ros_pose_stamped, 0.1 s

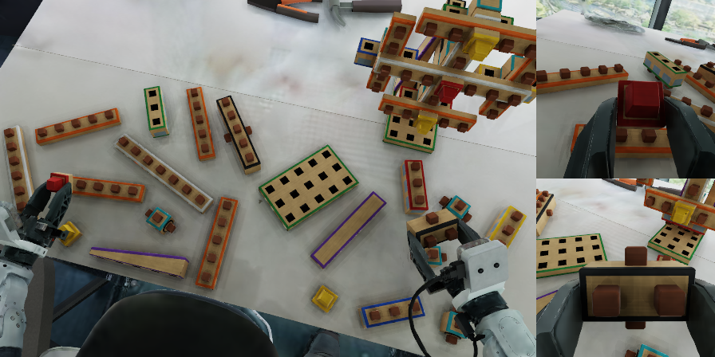R 289 -230 132, 82 49 -29, 53 -85 7, 63. L 233 356 85, 100 -1 -7, 0 -98 18, 31. Camera 90 -33 687, 37 9 -92, 24 -97 0
right_pose: {position: {x: 0.2886, y: -0.2301, z: 0.1325}, orientation: {x: -0.768, y: -0.241, z: -0.578, w: 0.135}}
right_gripper: {position: 0.0632}
left_pose: {position: {x: 0.2328, y: 0.3559, z: 0.0854}, orientation: {x: 0.729, y: 0.062, z: 0.678, w: 0.068}}
left_gripper: {position: 0.0310}

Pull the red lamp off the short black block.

right_pose: {position: {x: 0.2944, y: -0.2683, z: 0.1406}, orientation: {x: -0.794, y: -0.151, z: -0.580, w: 0.101}}
right_gripper: {position: 0.0226}
left_pose: {position: {x: 0.2314, y: 0.3980, z: 0.0784}, orientation: {x: 0.747, y: 0.149, z: 0.647, w: 0.029}}
left_gripper: {position: 0.0000}
